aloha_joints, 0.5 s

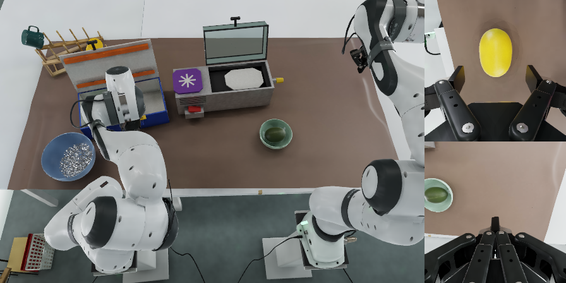R joints -8 -23 -2 -112 -1 89 -13, 417 -476 376, 0 -1 -100, 9 -100 1, 0. L joints 44 -50 -60 -150 -38 95 -69, 283 311 96, -31 2 -95, 95 -6 -31, 78. Camera -230 27 1163, 44 -1 -90, -2 -100 0
[0.761, -0.873, -1.041, -2.613, -0.665, 1.658, -1.196, 0.89, -0.140, -0.401, -0.031, -1.959, -0.024, 1.556, -0.230, 0.00]

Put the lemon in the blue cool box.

[0.758, -0.840, -1.167, -2.722, -0.762, 1.801, -1.174, 0.89, -0.140, -0.401, -0.031, -1.959, -0.023, 1.557, -0.230, 0.00]
